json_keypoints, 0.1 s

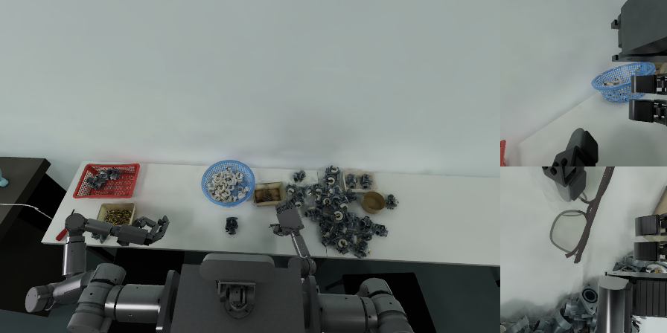R 445 -185 46, 19 -10 -98, -97 16 -20, 72, tips -59 -52 145, -80 -135 144, -55 -153 142, -6 -90 64. L 367 429 179, 94 0 -34, -1 -100 -1, 53, tips -58 80 131, -66 139 126, -44 166 129, -11 105 32. Camera -96 -32 1284, 57 3 -82, 4 -100 0
{"right": {"points": [423.0, -172.8, 162.9, 489.6, -192.6, 54.8, 400.8, -177.5, 36.4], "thumb": [-59.5, -51.7, 145.1], "index": [-79.8, -134.7, 144.3], "middle": [-55.3, -152.6, 141.9], "ring": [-5.6, -89.9, 63.8]}, "left": {"points": [253.9, 429.6, 220.2, 366.5, 392.7, 179.1, 367.1, 465.6, 179.9], "thumb": [-57.7, 80.0, 130.6], "index": [-65.9, 138.5, 125.7], "middle": [-44.4, 165.8, 129.3], "ring": [-11.1, 104.9, 32.4]}}

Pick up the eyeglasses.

{"right": {"points": [420.9, -176.5, 155.2, 478.5, -194.6, 45.2, 408.1, -183.2, 30.6], "thumb": [-59.6, -62.1, 139.4], "index": [-71.4, -119.6, 138.2], "middle": [-46.7, -136.3, 136.1]}, "left": {"points": [254.0, 429.6, 220.2, 366.6, 391.1, 179.2, 367.2, 467.2, 179.9], "thumb": [-57.7, 80.4, 130.2], "index": [-65.7, 138.1, 125.6], "ring": [-11.1, 104.9, 32.3]}}
